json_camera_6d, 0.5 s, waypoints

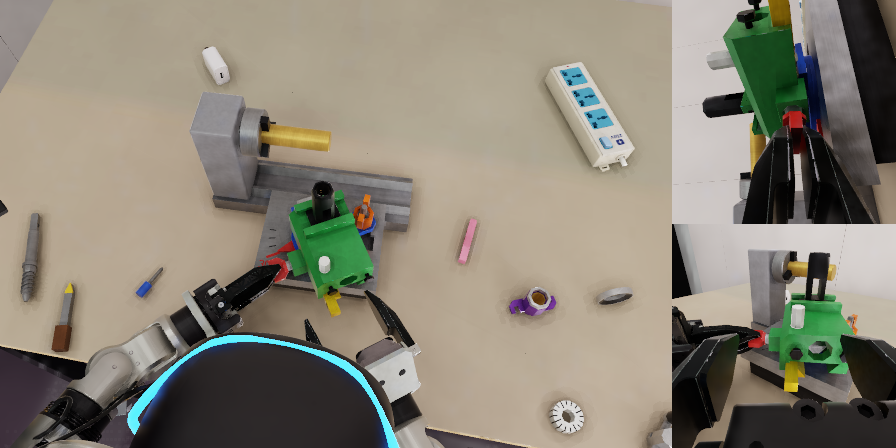R 5 98 600, -45 -79 42, 89 -40 21, 70. L -78 59 681, 81 -54 24, -7 32 95, 7. Camera 710, 0 -46 -89
{"right": {"position": [0.005, 0.098, 0.600], "rotation": [-0.002, -0.470, -0.883, 0.891, -0.402, 0.212], "gripper": 0.070}, "left": {"position": [-0.078, 0.059, 0.681], "rotation": [0.584, 0.782, -0.219, -0.071, 0.318, 0.945], "gripper": 0.007}}

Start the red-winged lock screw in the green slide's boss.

{"right": {"position": [0.030, 0.120, 0.588], "rotation": [0.162, -0.471, -0.867, 0.927, -0.228, 0.297], "gripper": 0.060}, "left": {"position": [-0.078, 0.059, 0.681], "rotation": [0.587, 0.781, -0.216, -0.076, 0.318, 0.945], "gripper": 0.022}}
